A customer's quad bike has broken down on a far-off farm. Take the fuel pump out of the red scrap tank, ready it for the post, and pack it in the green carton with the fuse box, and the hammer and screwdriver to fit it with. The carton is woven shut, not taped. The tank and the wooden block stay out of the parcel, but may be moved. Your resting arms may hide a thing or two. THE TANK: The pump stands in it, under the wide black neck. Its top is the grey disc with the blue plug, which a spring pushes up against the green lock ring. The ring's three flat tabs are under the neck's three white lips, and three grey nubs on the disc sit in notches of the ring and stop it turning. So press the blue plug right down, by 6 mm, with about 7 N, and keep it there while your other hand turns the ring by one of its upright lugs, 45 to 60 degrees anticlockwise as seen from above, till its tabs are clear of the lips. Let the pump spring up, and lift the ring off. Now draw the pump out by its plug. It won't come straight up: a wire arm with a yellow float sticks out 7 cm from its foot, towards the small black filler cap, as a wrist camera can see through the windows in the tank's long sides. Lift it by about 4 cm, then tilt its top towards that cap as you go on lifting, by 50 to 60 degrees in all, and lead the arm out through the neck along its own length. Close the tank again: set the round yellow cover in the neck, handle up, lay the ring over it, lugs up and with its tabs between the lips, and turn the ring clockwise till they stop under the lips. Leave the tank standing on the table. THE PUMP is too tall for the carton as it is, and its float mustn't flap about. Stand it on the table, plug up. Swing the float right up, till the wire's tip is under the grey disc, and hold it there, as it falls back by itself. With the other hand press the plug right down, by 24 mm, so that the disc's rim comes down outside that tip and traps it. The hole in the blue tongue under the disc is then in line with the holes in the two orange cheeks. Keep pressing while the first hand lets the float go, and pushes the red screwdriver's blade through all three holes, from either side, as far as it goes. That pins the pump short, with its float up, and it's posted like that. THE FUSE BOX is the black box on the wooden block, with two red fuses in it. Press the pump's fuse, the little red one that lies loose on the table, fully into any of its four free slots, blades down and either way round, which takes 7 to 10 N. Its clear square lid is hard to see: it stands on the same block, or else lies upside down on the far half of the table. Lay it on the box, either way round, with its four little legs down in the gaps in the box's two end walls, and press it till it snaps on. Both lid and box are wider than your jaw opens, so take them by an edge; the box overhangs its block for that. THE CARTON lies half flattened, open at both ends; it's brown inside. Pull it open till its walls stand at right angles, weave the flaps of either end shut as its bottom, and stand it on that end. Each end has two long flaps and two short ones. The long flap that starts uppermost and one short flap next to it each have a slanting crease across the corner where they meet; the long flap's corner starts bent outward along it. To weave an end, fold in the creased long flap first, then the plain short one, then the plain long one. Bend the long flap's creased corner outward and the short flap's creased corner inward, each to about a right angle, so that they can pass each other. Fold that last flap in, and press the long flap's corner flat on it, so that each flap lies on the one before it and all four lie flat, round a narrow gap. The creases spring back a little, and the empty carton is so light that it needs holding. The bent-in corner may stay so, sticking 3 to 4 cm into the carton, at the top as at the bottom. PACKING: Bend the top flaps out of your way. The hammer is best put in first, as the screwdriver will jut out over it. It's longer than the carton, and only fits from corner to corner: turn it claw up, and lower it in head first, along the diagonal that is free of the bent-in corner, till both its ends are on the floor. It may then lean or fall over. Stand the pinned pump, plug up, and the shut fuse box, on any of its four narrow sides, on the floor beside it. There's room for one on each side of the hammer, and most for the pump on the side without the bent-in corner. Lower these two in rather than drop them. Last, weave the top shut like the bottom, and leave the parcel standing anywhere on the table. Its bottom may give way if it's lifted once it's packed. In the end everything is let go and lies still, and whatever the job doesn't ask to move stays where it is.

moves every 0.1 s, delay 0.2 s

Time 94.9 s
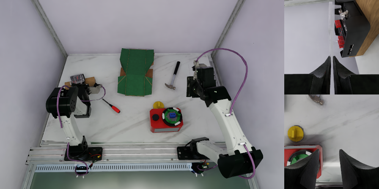C559 R565685365500571570600500500040 L392718399463517591502598482005

L500494502
L500495502
L500496502
L501496502
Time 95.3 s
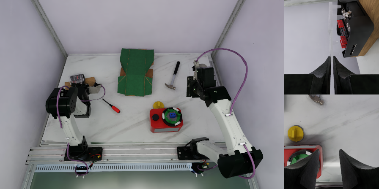C559 R565685365500571570600500500040 L392717400463516592502599483005

L501496502
L500496502
L500496502
L499496503501502499495
L499496504501504499495
L498497504500506498495
L498499504499507498495
L499502504498508498495
L500504504497508498495
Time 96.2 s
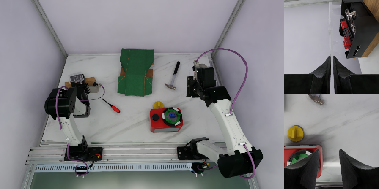C559 R565685365500571570600500500040 L391715400466515593502599485005

L501506504497509498495
L501506504497508498495
L501506505496507498495
L502507505496505498495
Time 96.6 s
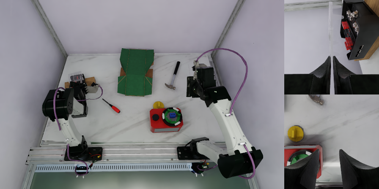C559 R565685365500571570600500500040 L390715401471516594503599484005

L502505504497504499495
L501504504498503499495
L500502503
L499501503
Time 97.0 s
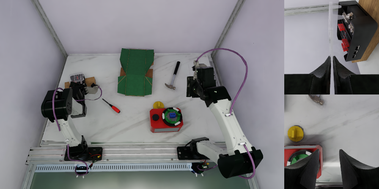C559 R565685365500571570600500500040 L391716401476519595504598481005

L499500503
L499500503
L499500503
L499499503
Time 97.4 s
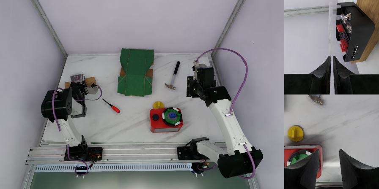C559 R565685365500571570600500500040 L391717401477520595504598480005

L499499503
L499499503
L499499503
L499499503
L498498503
L498498503
L498498503
L499498503
L499498503
L499498503
L499497503
L499497503
L499497503
L499497503
L499497503
L499497503
L500497502
L500498502
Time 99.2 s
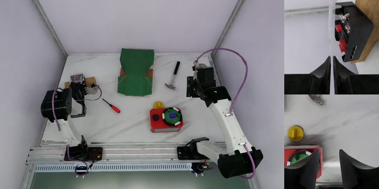C559 R565685365500571570600500500040 L391717402477521595504598479005

L500498502
L499499502
L499499501
L499499501
L498500501
L499501501
L499502502
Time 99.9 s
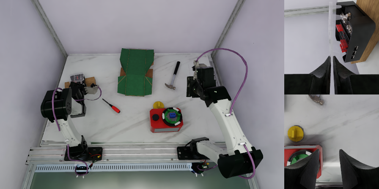C559 R565685365500571570600500500040 L390717402477521595504598480005

L500503502
L500504502
L500505502
L500506502
L500506502
L500506502
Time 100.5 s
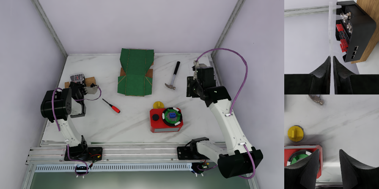C559 R565685365500571570600500500040 L390717402477521595504598480005

L500505502
L500504502
L500504501
L500502501
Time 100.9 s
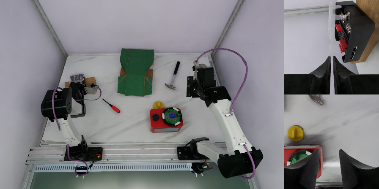C559 R565685365500571570600500500040 L390718402477521595504598480005

L500503501
L500503501
L500503501
L500503501
L500503501
L500503501
L500502501
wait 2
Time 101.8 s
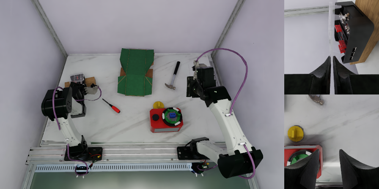C559 R565685365500571570600500500040 L390718402477520595504598480005

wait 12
L500502499
L500502498
L501502497
L501502497
L501502497
L501503496
L501504496
L501504496
L501504496
L501504496
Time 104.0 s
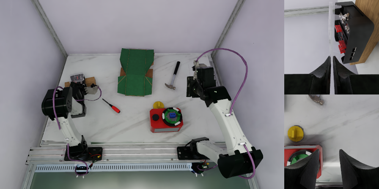C559 R565685365500571570600500500040 L390718402477519595504598481005

L501504496
L501504496
L501504496
L501504497
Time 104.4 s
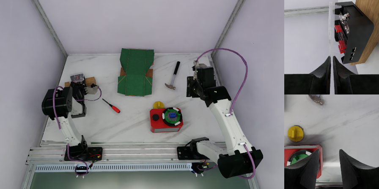C559 R565685365500571570600500500040 L390718402477519595504598481005

L500503497
L500504498
L500504498
L500503498
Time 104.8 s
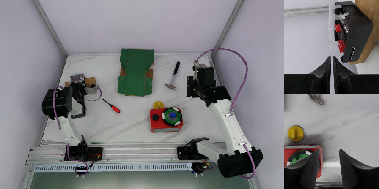C559 R565685365500571570600500500040 L390718402477519596504598481005

L500503498
L500503498
L500503498
L500504498
L500503498
L500503498
L500503499
L500503499
L500503499
L500503499
L500503499
L500503499
L500503499
L500503499
L500502499
L500503499
L500502499
L500502499499500500509
L500502499
L500502499499500500514
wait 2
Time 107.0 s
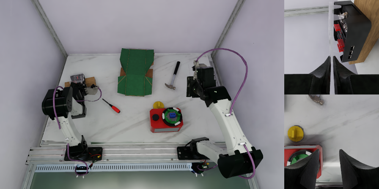C559 R565685365500571570600500500040 L390719402477519595504598481006

L500498501500500500494
L500496501
L500496501
L500494502
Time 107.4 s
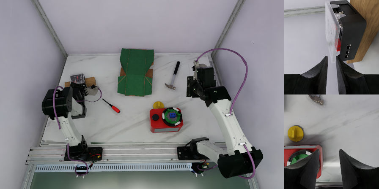C559 R565685365500571570600500500040 L390720401477521595504598479015

L500493502
L499492502
L499492502
L500492502
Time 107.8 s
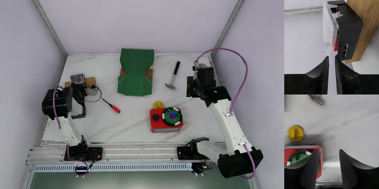C559 R565685365500571570600500500040 L390721401477522595504597478012

L500492502
L500492502
L500492502
L500492502
L500492502
L499492502
L499492502
L500493502
L500494502
L500494502
L500494502
L499494502
L499494502
L500494502
L500494502
L500494502
L500494502
L500494502
L500494502
L500496502
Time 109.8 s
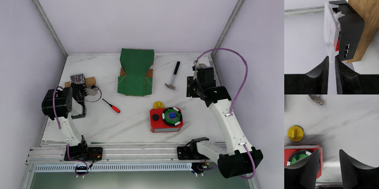C559 R565685365500571570600500500040 L390720401477522595504598479012

L500497501
L500498501
hold
L498498500501497501500
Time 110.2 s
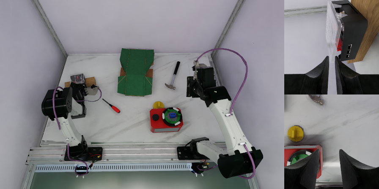C559 R565685365500571570600500500040 L390719401477521595504598479012

L497499499500495501500
L495499497500494501500
L493498496500492502500
L494498496500491502500
L494498495500491502500
L494498495500491502500
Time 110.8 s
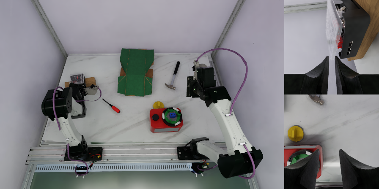C559 R565685365500571570600500500040 L389719400473521594504598479012

L492497494501491502500
L493497494501490502500
L494497494501490502500
L494497494501490502500
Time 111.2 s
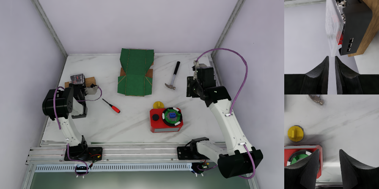C559 R565685365500571570600500500040 L388719399467521592504598479012

L494497493501490502500
L494497495501492502500
L495498497501494501500
L497498498501496501500
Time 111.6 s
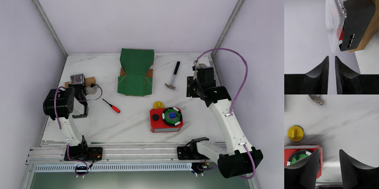C559 R565685365500571570600500500040 L387718397460520589503598479012

L498498499
L499498500
hold
hold
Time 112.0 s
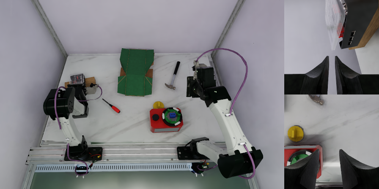C559 R565685365500571570600500500040 L386718397457520588503598479012

hold
hold
hold
hold
hold
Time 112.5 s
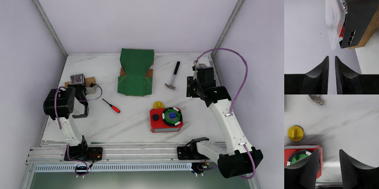C559 R565685365500571570600500500040 L386718397456520588503598479012

hold
hold
hold
hold
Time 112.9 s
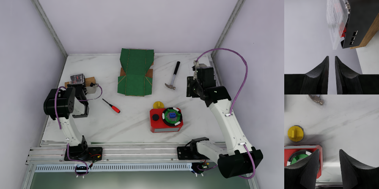C559 R565685365500571570600500500040 L386718397456519587503598480012

hold
hold
L500502500
L500502500
L500503500
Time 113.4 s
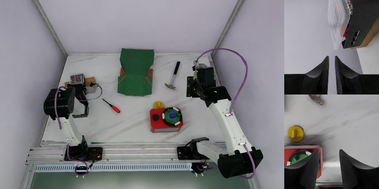C559 R565685365500571570600500500040 L386717397455518588503598481012

L502498494
L504494487
L505482484
L504471481
L503465484497500497500
L502469485494499495500
L503483493489499484500
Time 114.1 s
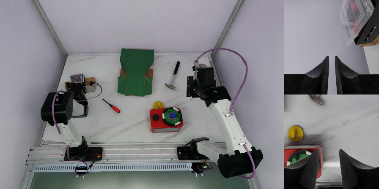C559 R565685365500571570600500500040 L387708395456514589502599486012

L504491504487498474500
L504499512485496464500
L505509512484495458500
L506523508481494454495
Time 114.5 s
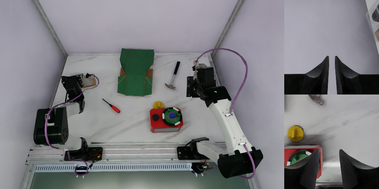C559 R565685365500571570600500500040 L387691396457516589513598489012

L508530504480492452495
L507534502480488452500
L508538502479486452500
L510539500479484453494
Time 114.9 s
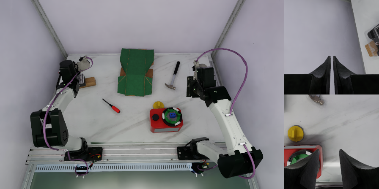C559 R565685365500571570600500500040 L388684404463535586548586486005

L509537498480482454494
L510534496481479455500
L510532495481477457500
L511533493481476459500
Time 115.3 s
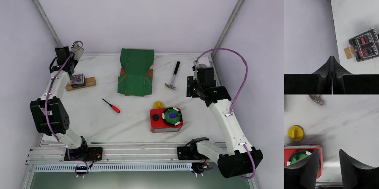C559 R565685365500571570600500500040 L389686411470557576579559486000

L512533492481475461500
L512535489481475463500
L511534489481475465500
L510536486483479471500
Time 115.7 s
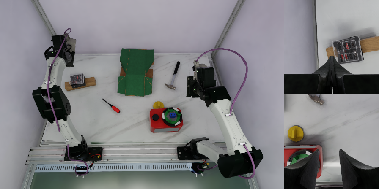C559 R565685365500571570600500500040 L389690417478573565596528500000

L510536484484483476500
L510538481487488483500
L508535484490493488500
L505535486493495492500
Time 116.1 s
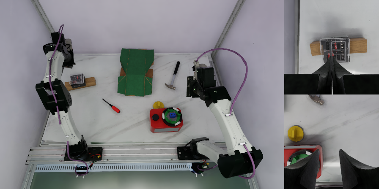C559 R565685365500571570600500500040 L390698418486583554598507516000

L503539487494497493500
L502531488495497494500
L501518491497498495500
L500508493498498496500
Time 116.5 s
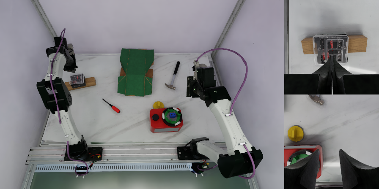C559 R565685365500571570600500500040 L392707416488587549598502519000

L500507492498498496500
L501508490497498496500
L501509489496498496500
L501509488496498496500
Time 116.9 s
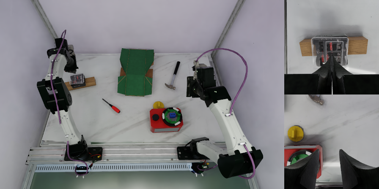C559 R565685365500571570600500500040 L392708417488586550598502520000

L501509488496498496500
L501509488496498496500
L501509487496498496500
L501510487495498496500
L501509487495498496500
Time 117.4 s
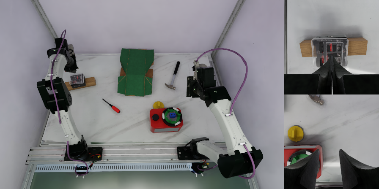C559 R565685365500571570600500500040 L392708418488586550598502520000

L501508487495498496500
L501508487495498496500
L501508487495498496500
L501509487495498496500
L501509487495498496500
L501508487495499496500
L502508487495499496500
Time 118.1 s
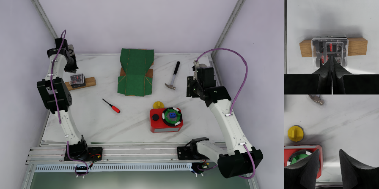C559 R565685365500571570600500500040 L391708418488586550598502520000

L502508487495499496500
L502508487495499496500
L502508487495499497500
L502508487495499497500
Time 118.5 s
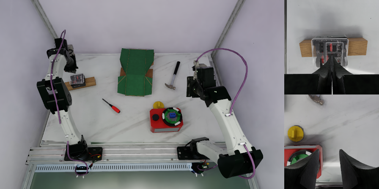C559 R565685365500571570600500500040 L391708418489586550598501520000

L502508487495499497500
L502508487495499497500
L500514486495499497500
L498518487496499497500
L496518490497499498500
L495513496
L496507502503500500500
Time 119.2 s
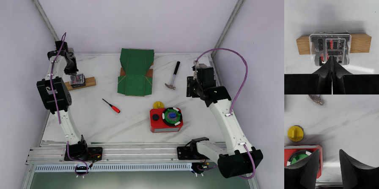C559 R565685365500571570600500500040 L391713414490589545598500521000

L498505503504501500500
L499502503504501500500
L499500504504501500500
L500500503503501500500
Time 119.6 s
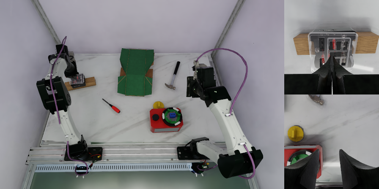C559 R565685365500571570600500500040 L391718412490589544598500522000

L500502501
L500503499
L500504498
L501505497
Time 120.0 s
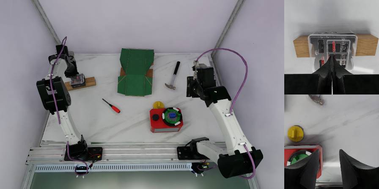C559 R565685365500571570600500500040 L390718413490588546598499522000

L501507496499501499500
L501508495
L501509495497501499500
L501509494497501499500
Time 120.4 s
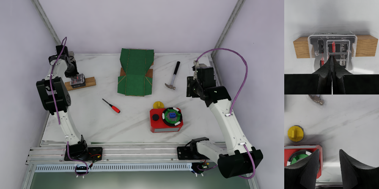C559 R565685365500571570600500500040 L390718414490587547598499522000

L500509494497500499500
L500509494497500499500
L501509494497500499500
L500509494497500499500
L500509494497500499500
L500509494497500499500
L500509494497500499500
L500509494497500499500
L501509494497500499500
L501508494497500500500
L501506495
L500503497
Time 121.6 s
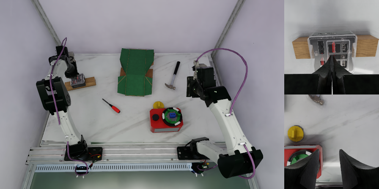C559 R565685365500571570600500500040 L391719413491588547598499522000

L500504497
L501507494496501500500
L502511492495501499500
L502514489493500499500
L503518487492500498500
L503520485491500498500
L504523484490501498500
L504524483489501498500
L504527481488500498500
L505529479487500497500
L505531478486500497500
L505531478486501497500
L505531478486501497500
L505531478486501497500
L505531478486500497500
L505531478486500497500
L505531478486500497500
L505531478486501497500
L505531478486501497500
L505531478486501497500
L505531478486500497500
L503521485491500498500
L502510492495500499500
L501500496497500500500
L500490499500500500500
L500478499
L500467499
L509457496501501500500
L516449496504502500500
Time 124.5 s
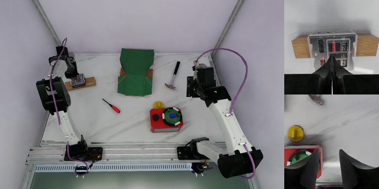C559 R565685365500571570600500500040 L391719412491588546598498522000

L542452484507504499500
L563448474511505498500
L584450467514508497500
L589454469517508496500
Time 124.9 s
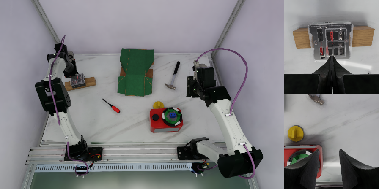C559 R565685365500571570600500500040 L395713408493590544598498521000

L585462474517506494500
L581470475516504493500
L581474475515504491500
L581475474515503490500
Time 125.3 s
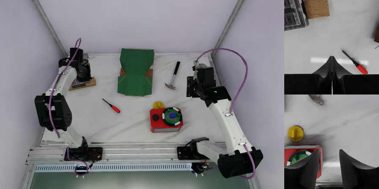C559 R565685365500571570600500500040 L423703394503586552599491509000

L581474474515503489500
L581474474515502488500
R495507489 L582476474514502486500
R490514479501500499500 L582478473513502485500
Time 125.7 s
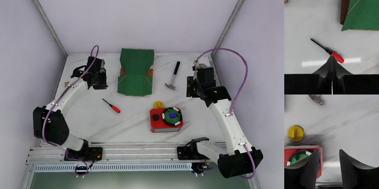C559 R565685365500571570600500500040 L450700381516581557598482498000

R485521470502500498494 L582479474512502483500
R485522466504501498494 L583479474511501482500
R488520469507503499492 L584479475510501480500
R491521471508505500500 L586479475508502479500
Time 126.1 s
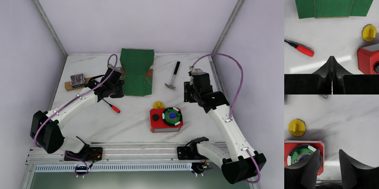C559 R560689359497571570600499505037 L476699368530575559595472487000

R492521473509506501500 L587483475506502479500
R492520475510506501500 L589488474504503479500
R493519477511506502500 L590489474503503479500
R495519478511507502500 L592484475503504477500
